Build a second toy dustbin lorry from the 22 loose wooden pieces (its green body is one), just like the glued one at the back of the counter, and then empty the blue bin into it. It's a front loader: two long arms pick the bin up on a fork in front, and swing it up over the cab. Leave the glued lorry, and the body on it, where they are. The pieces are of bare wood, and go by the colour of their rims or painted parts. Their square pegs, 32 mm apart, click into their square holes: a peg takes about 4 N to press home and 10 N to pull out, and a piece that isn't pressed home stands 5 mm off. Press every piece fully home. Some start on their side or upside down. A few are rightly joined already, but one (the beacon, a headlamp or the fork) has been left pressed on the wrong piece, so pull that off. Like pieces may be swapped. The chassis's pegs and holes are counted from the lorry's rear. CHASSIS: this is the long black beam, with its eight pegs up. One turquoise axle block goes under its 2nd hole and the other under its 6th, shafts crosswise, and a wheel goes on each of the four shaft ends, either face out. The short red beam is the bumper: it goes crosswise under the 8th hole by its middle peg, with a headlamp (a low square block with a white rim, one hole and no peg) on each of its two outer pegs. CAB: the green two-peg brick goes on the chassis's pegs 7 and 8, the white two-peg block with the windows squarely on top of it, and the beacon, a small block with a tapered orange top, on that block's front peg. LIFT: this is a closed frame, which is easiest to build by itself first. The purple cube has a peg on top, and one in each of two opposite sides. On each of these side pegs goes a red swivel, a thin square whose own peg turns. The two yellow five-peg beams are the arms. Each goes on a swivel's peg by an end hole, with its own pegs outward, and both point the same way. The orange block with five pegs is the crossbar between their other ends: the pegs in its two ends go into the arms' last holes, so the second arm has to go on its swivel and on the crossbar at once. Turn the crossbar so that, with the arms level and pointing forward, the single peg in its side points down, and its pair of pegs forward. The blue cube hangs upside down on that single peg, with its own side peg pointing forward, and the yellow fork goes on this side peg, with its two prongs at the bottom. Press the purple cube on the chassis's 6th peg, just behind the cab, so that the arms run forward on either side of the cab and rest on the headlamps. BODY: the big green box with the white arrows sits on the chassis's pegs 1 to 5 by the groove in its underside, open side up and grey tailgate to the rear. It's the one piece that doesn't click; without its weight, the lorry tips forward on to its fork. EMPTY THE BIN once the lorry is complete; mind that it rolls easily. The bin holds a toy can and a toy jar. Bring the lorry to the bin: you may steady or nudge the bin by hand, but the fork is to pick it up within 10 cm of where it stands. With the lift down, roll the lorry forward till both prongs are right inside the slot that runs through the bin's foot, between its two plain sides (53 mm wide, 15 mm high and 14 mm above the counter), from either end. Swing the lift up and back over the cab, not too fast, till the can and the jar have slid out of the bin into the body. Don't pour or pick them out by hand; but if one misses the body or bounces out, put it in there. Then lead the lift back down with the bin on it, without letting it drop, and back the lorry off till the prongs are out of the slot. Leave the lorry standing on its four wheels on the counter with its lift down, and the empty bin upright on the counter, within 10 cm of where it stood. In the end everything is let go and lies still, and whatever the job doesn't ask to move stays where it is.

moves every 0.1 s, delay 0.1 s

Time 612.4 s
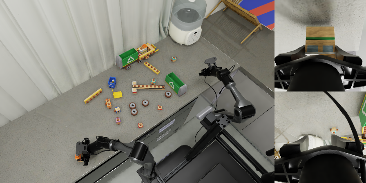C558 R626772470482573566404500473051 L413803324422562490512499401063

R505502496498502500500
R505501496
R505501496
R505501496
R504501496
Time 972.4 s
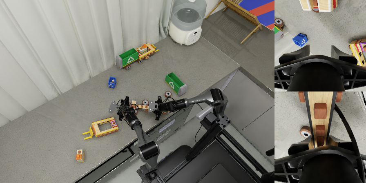C558 R531804407455585528487525404031 L476790404471574561474555421051

R500492504 L490502494494487481500
R500492504 L494503494494492486500
R500492504 L496503494494492486500
R501493503 L497503494495492483500
R501493502 L496502493495490480500
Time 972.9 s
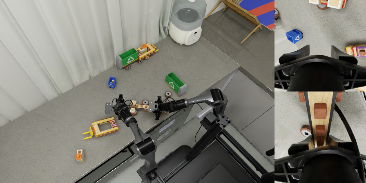C558 R530803407454584529487527404031 L471790404481581556502557418051

R501494501 L497503493494490478500
R501496501 L500503492494491477500
R501498501 L503503492494493476500
L506502492495496482500
L507502492495499489500
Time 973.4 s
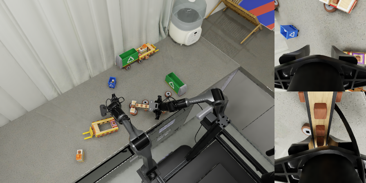C558 R530802407453583530487527404031 L468790404495585553527552419051

L509501492496501494500
L509501492496502495500
L509501492496502496500
L508501491495502496500
L507501493496502497500
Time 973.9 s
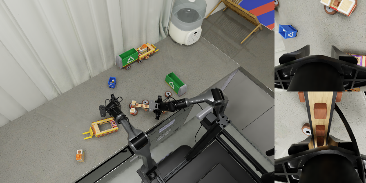C558 R530802407454583530487527405031 L469790404497585552528551418051

L505501495497501498500
L503501497
L501501498
hold
hold
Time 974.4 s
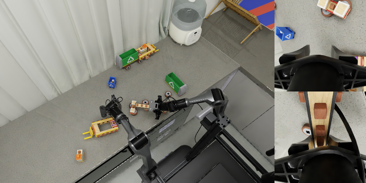C558 R530802408454584530487527405031 L471790403499587550528548417051

hold
R493499503
R486498507500500501490
R481501507
R481507505
R487509502
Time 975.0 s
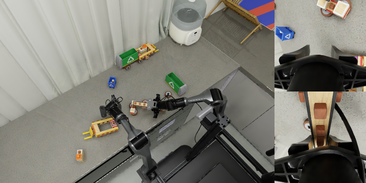C558 R525800410452582530486527405031 L470790402499587550528548417051

R490511500
R491511500
R493509500
R495510500
R496510499
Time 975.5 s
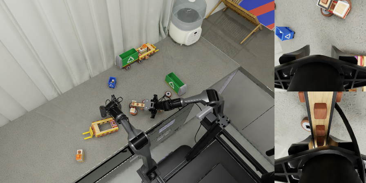C558 R523803410453583531486527405031 L470790402499587550528548417051

R496508499
R496509499
R496510499
R497512499
R498513500
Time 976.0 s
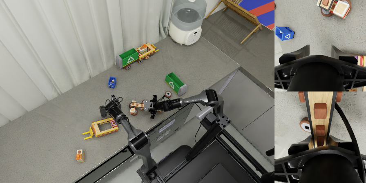C558 R522804410453583530486527405031 L470790402499587550528548417051

R499511499
R499509499
R499507499
R499507499
R499507499
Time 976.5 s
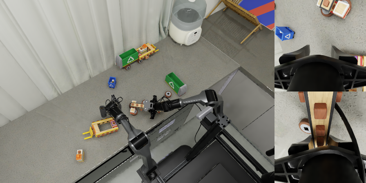C558 R522806410453583530486527405031 L470790402499587550528548417051

R499506500
R500504500
hold
hold
hold
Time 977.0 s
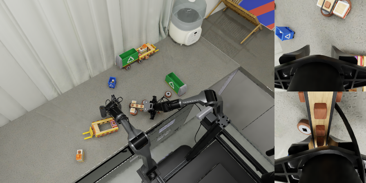C558 R522807410453583530487526405031 L470790402499587550528548417051

hold
R501499500
R500496499
R500497498
R500497497
R500496495
R500497494
R500497494
R499496494
R499497494497500500490
R498497494494500501490
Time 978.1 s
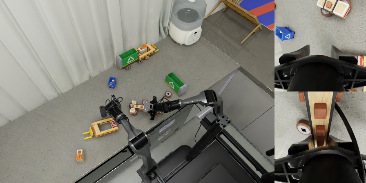C558 R522807409453583529487526404031 L470790402499587550528548417051

R498497494490500502490
R498498495488499502490
R499498495487499502490
R499498495487499502490
R499499495487499502490
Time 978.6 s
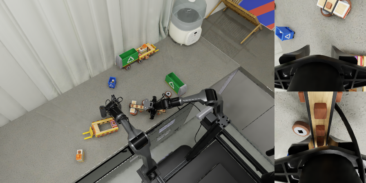C558 R522807408452586518485512402031 L470790402499587550528548417051

R499500496487499503490
R499500495490499502490
R500500495494500502490
R500500495496500501490
R500499495497500501490
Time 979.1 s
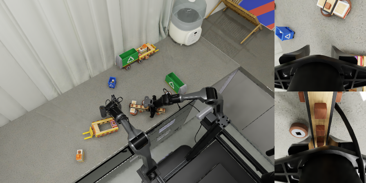C558 R521808408450586510486503401031 L470790402499587550528548417051

R500499495
R500500495
R500499495
R500499496
R500499497
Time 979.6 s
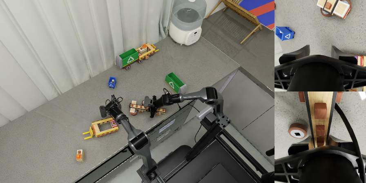C558 R521808408450586508485500401031 L470790402499587550528548417051

R500499498
R500499498
hold
hold
R499496500499500496490
R500492501499500492490
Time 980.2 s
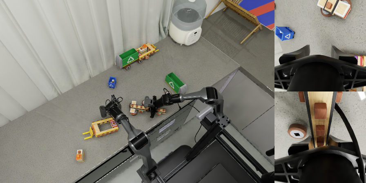C558 R522807407450587507485500401031 L470790402499587550528548417051

R499490501499500489490
R498489502498501488490
R498490502498501489490
R499491503499501490490
R501494503499501493490
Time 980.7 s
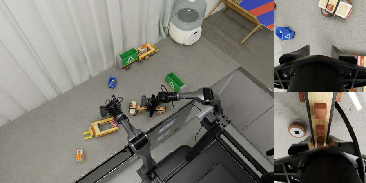C558 R521803407464593505486500401031 L470790402499587550528548417051

R503497503500501496490
R504498503
R504499503
R506499503
R507499503
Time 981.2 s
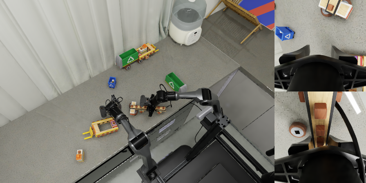C558 R521803406466594505486500401031 L470790402499587550528548417051

R507500503
R506500503500501500490
R504504503500501504490
R504506503501501507490
R503508503501502509490
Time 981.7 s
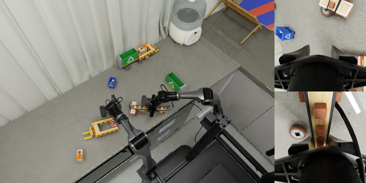C558 R523804406463593505487500401031 L470790402499587550528548417051

R502508503502502509490
R501506503502502507490
R500505503502501507490
R500505503501501507490
R500506503501501507490
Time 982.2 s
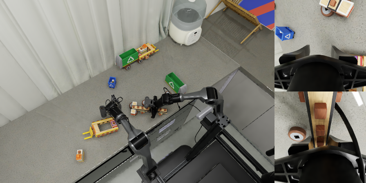C558 R524808406453588506487500401031 L470790402499587550528548417051

R499505503501502505490
R498504503501502503490
R499502503
R499501503
R499501503
